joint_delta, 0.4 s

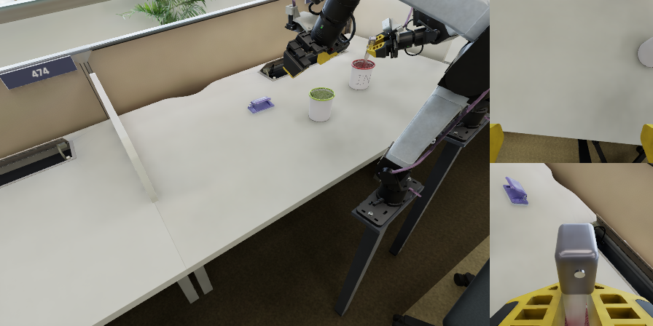R joints -17 81 36 23 -48 -47, 385 -216 182, 80 54 -27, 59 -65 47, 14. L joints 12 78 98 -84 6 12, 272 270 314, 45 -1 -89, -2 -100 0, 94. Camera -149 774 612, 60 -41 -69, -63 -77 -9

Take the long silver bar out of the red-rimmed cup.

R513398659167521458486 L500500500500500500501
